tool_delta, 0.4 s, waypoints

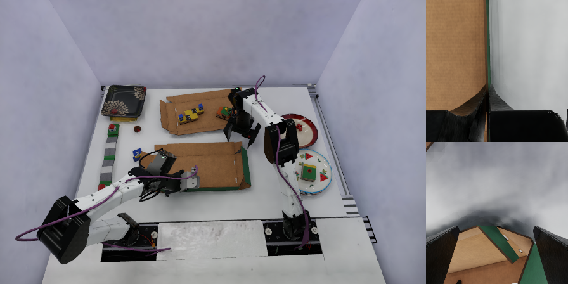R 123 914 550, 5 100 -7, 90 -7 -43, 92. L -113 907 322, 63 77 9, 4 9 -100, 2. Camera 953, 0 86 51, 100 -1 0

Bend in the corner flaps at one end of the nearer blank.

R497505515495497499501 L498502501500499500498
